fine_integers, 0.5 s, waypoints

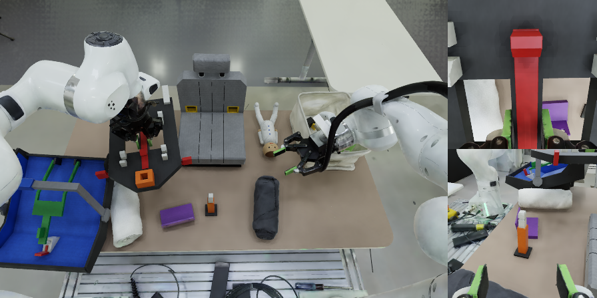R 412 -204 193, -33 92 -23, 94 34 0, 67. L 458 213 240, 0 0 -100, 19 -98 0, 27. Camera 0 2 897, 55 -3 -83, -2 -100 3
41167,-20372,19297,-10860,-15414,-8604,6740,45800,21292,24033,-31239,-2934,37,2711

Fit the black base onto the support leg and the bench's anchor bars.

41162,-20476,19585,-10864,-15434,-8626,6696,43236,11878,20047,-31390,-620,41,7
